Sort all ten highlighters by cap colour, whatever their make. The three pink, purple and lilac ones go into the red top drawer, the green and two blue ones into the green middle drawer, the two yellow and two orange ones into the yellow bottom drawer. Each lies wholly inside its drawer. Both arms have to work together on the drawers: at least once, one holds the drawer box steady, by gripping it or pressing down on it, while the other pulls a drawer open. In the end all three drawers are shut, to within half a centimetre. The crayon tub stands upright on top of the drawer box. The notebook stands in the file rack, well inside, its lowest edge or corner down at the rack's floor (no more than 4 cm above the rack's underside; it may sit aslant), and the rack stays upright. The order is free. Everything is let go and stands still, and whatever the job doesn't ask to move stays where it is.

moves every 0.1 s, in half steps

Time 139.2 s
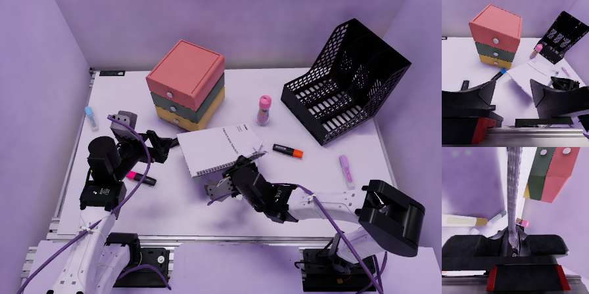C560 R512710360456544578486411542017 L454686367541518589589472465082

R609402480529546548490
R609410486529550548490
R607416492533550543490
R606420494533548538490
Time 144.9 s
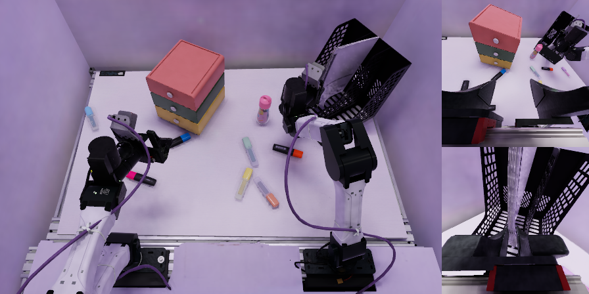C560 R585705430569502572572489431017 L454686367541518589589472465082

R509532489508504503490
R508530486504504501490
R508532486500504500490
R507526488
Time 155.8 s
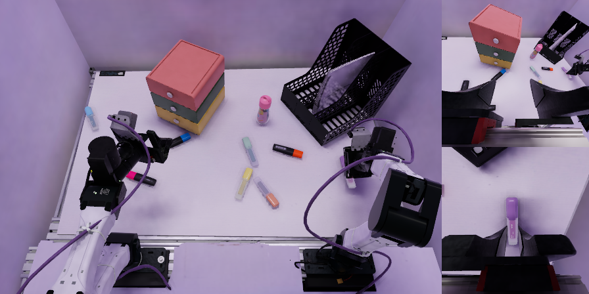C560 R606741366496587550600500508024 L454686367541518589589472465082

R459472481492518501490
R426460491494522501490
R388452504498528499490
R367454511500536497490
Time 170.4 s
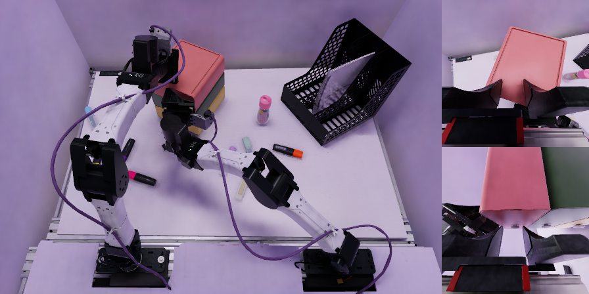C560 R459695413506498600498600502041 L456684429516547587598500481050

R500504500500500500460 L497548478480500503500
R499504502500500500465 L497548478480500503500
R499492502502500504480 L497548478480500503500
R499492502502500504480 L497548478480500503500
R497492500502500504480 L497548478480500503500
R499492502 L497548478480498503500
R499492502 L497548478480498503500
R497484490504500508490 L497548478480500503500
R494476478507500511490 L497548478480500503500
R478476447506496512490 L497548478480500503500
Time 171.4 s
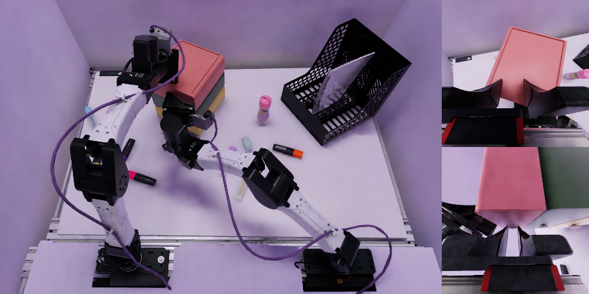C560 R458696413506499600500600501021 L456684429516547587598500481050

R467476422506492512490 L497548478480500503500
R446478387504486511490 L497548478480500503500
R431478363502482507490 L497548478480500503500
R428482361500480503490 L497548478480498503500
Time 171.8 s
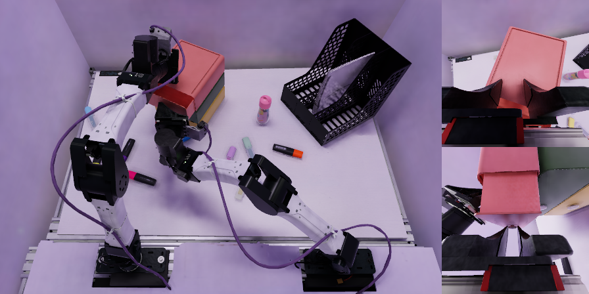C560 R452696401501497600497600503021 L456684429516547587598500481050

R432484369500478500490 L497548478480500503500
R440486391498478499490 L497548478480500503500
R447490406498478496490 L497548478480500503500
R458490427498480496490 L497548478480500503500
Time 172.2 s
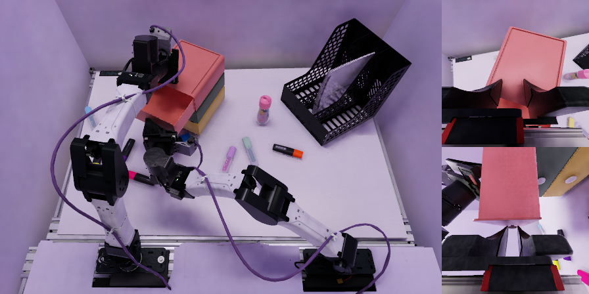C560 R444696387495497600496600503021 L456684429516547587598500481050

R462490441499480494490 L497548478480500503500
R470490454499482494490 L497548478480500503500
R475490463499484494490 L497548478480498503500
R477490464499484494490 L497548478480498503500
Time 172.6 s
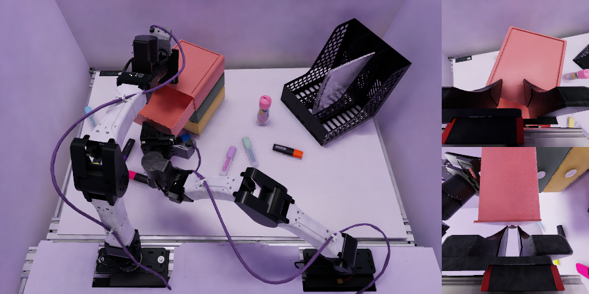C560 R443696385494497600495600503021 L456684429516547587598500481050

R477490464499484494490 L497548478480500503500
R477490464499484494490 L497548478480500503500
R476490466499484494490 L497548478480500503500
R479490468499486494490 L497548478480500503500
R483490477499490494490 L497548478480500503500
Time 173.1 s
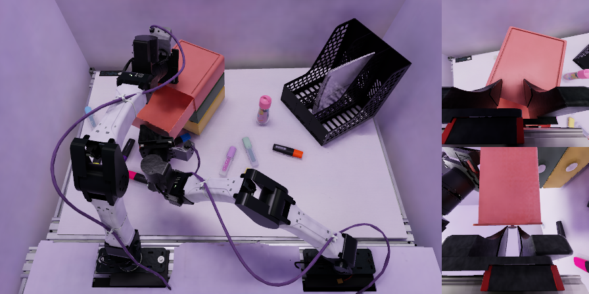C560 R441696381490497599496600502021 L456684429516547587598500481050

R489490489500492497490 L497548478480500503500
R494492498 L497548478480500503500
R498492503 L497548478480500503500
R501492506 L497548478480500503500
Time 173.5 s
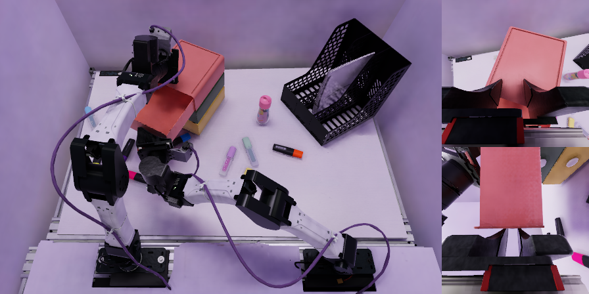C560 R440696380487498599498600501021 L456684429516547587598500482050

R501492506 L496548476480500503500
R502492507 L497548478480500503500
R502492507 L497548478479500504500
R502492507 L494548478479498504500
R502492507 L494548478480498503500
R502492507 L497548478480500503500
R502492507 L497548478480500503500
R502492507 L497548478480500503500
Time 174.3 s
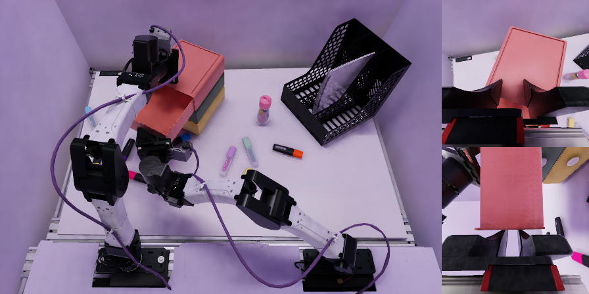C560 R439696380486499599498600501021 L456684429516547587598500482050

R502492504 L497548478480500503500
R502492504 L497548478480500503500
R502492501 L497548478480500503500
R502492501 L497548478480500503500
R500492500 L497548478480500503500
R502492501502502501526 L495520481486494502500
R502492501502502501526 L491492483490490500500
R502492501500502503524 L506472459488490499500
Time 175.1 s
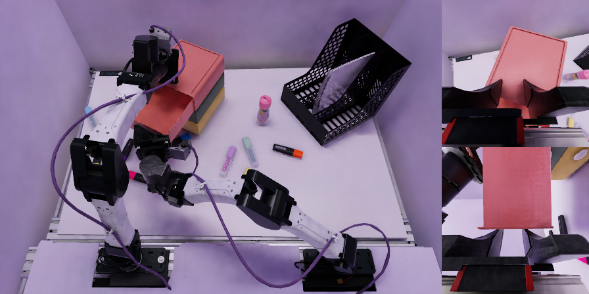C560 R438694379482497598496600503045 L455684429515548586599500483050

R511506506498508499500 L521454437487490500500
R517516498497514498500 L551452398481494498500
R520514487498516499500 L577448367478500498500
R533520457500516500500 L600456347476510489500
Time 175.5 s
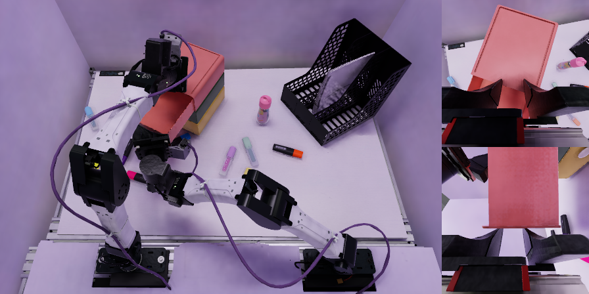C560 R438693379483496598496600503046 L465684414515560579598499482050

R548528431501516498500 L610462345475514480500
R577544400501514496500 L590484360476508482500
R593558383500510490500 L577508375477504487500
R610568390497506498500 L577532400485502493500
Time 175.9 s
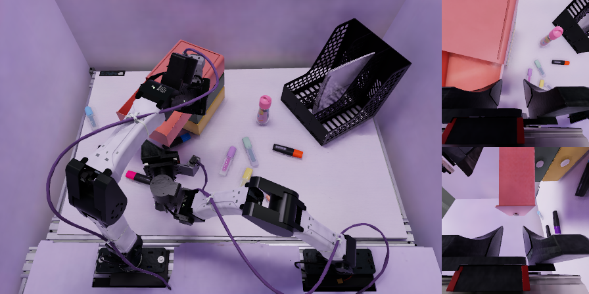C560 R447695364484495599496600504046 L481688391523573565596492474050

R615570407495502509500 L584544424492502497500
R610566426494502511500 L587562443498502503500
R603564438494502511500 L583572458501502508500
R583560448496502502500 L575590482502500507500
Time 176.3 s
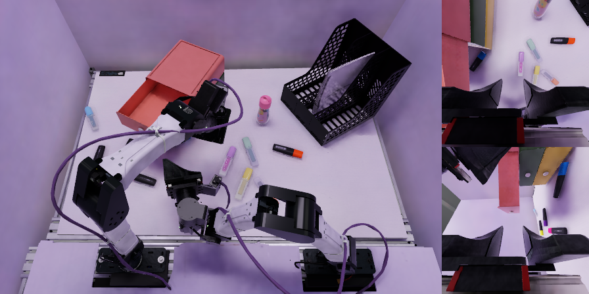C560 R462701352482496598492600503046 L493703376522582553595496468050

R571560454496504495500 L572610498501498506500
R548560464497502488500 L563610511500500500500
R533564470496500482500 L560596521505500494500
R522558482496500482500 L548566532511500489500
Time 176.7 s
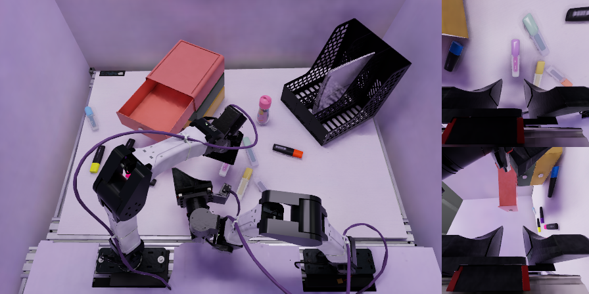C560 R467703347480496598491600503046 L498726370515588544594501465050

R517554488496502482500 L546546538517500485500
R516550492498504483500 L534526534514500488500
R518550493498504483500 L525516527512500491500
R518550493498504483500 L523498526512500491500
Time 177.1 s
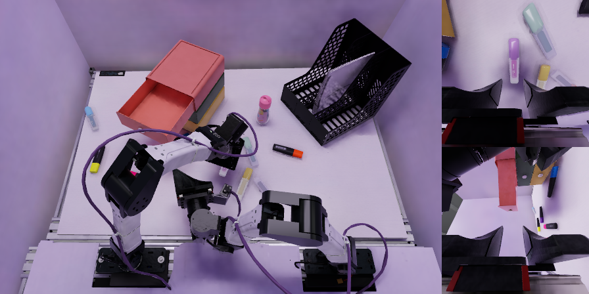C560 R468703347480496598491600503046 L499735370515589544593502464050

R518552493496504482500 L522488524512500491500
R515548494498504483500 L523482526513500490500
R508538496498502486500 L524480528513500490500
R506530499497502490500 L524480528513500490500
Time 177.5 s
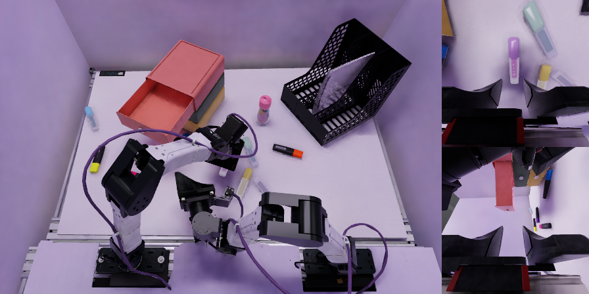C560 R469706346480497598495600502046 L499735370515589544593502464050

R502526501499502492500 L522480527513500490500
R502524501498502493500 L522482524510500490500
R500518500 L515484519508500493500
R500512500 L510486513505500496500
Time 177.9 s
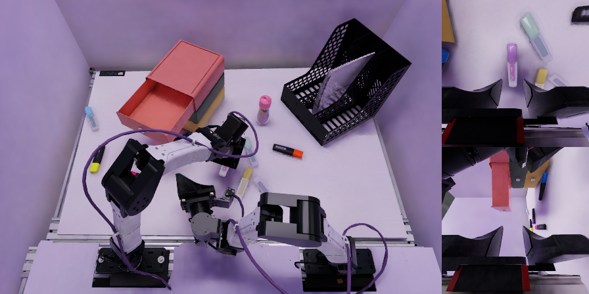C560 R470709346481498598500600502046 L501734372518587547593500464050

L507488511
L505490509
L504490508
L504490508
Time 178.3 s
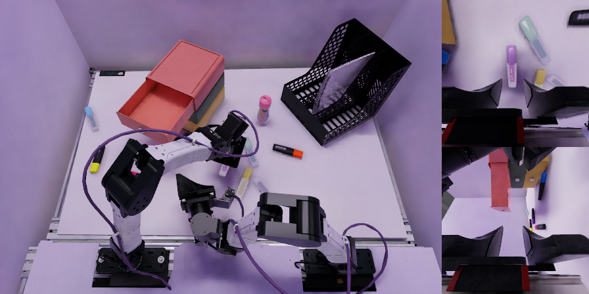C560 R470710346481499598499600501046 L502733373519586547593499464050

L502494504
hold
hold
L497504498
L497504498
L497502498
L497502498
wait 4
L507508508502502497500
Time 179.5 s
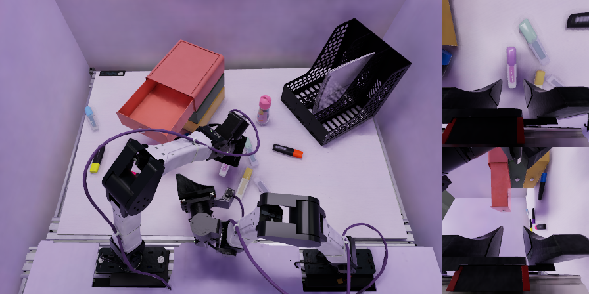C560 R470710346481499598499600501046 L502733373519586548593500464050

L514514518506502495500
L514528521505502494500
L513538520505502494500
L506540515504500495500
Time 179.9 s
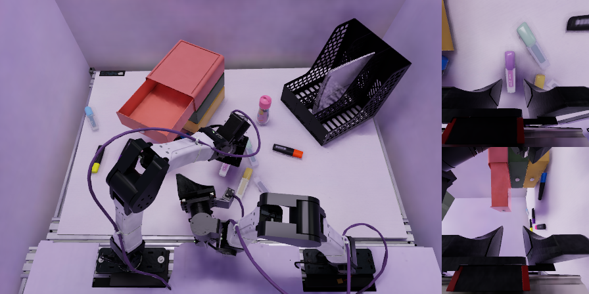C560 R470710346481499598499600501046 L504736376520585549593499463050

L501538511
L490538500497498500500
L482538491493498502500
L480532490493498502500
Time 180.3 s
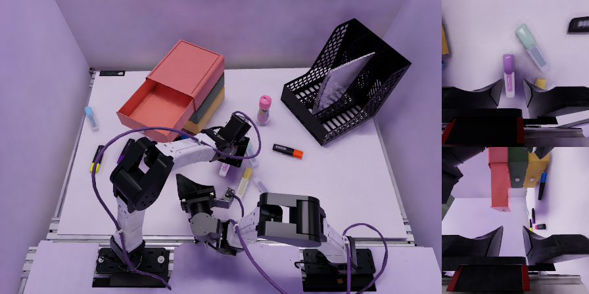C560 R470710346481499598499600501046 L505739376520584550593499463050

L480526490495498504500
L483524492
L483522492
L483522492
L485520493
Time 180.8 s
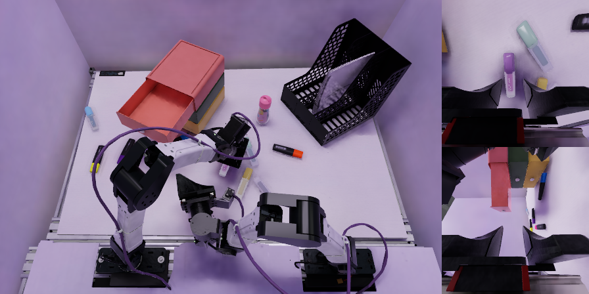C560 R470710346481499598499600501046 L504740376519585549593500463050

L486518495
L493510499
L497504500
hold
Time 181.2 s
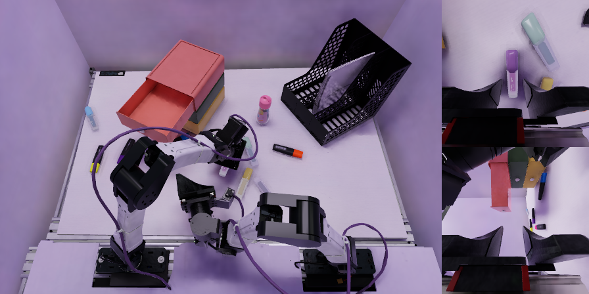C560 R470710346481499598499600501046 L502742375518586548593500464050

hold
hold
hold
L503498500498500499460
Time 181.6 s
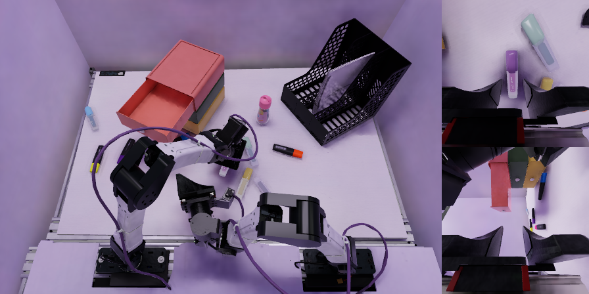C560 R470710346481499598499600501046 L502742376518586548593500464045

L501498498498500499460
L501498498498500499461
L501500498498500499476
L501500498498500499476
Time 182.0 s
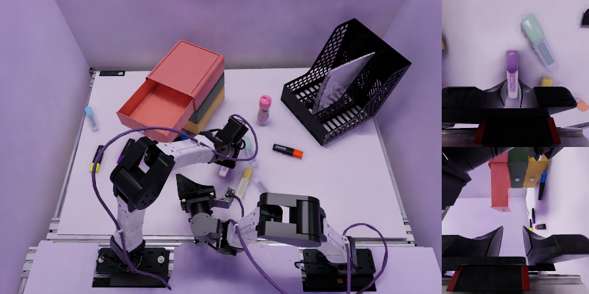C560 R470710346481499598499600501046 L502742375519586548593500464024

L501498498498500499476
L500500500
L500500500500500500490
L495504494498500503490
L487506487495498506490
L485494483494502508490
L481484475493504509490
L476448466490508510490
L470412457488512509490
L465362460494516505490
